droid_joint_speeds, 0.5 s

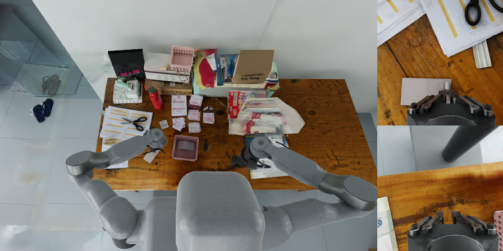R joints 53 13 -109 123 -19 35 -55, 285 -236 140, -7 21 -97, 12 97 20, 18. L joints 2 -45 61 -97 -149 -25 -75, 423 211 17, 11 17 -98, 84 -54 0, 9. Camera 35 24 1322, 38 -2 -92, 0 -100 2

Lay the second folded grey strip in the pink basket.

[0.00, 0.00, 0.00, 0.00, 0.00, 0.00, 0.00, 0.80, -0.11, 0.10, -0.04, -0.19, -0.03, 0.05, -0.13, 1.00]
